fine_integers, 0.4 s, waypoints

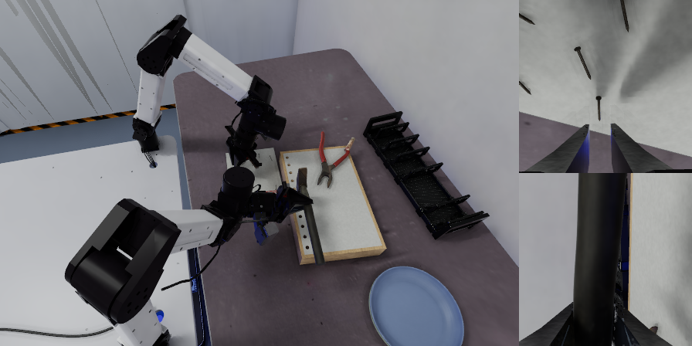R 391 -90 134, 97 -10 -20, -19 9 -98, 21. L 255 136 33, -34 -10 -94, 31 -95 -1, 12. Camera 209 -374 719, 13 55 -82, 97 -23 0
39142,-9044,13430,-12421,14700,-11292,2062,25484,13581,3279,30044,4873,-5491,1208

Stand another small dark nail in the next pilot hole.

39138,-9029,13413,-12427,14702,-11296,0,25340,13581,1104,30092,5054,-5456,1204
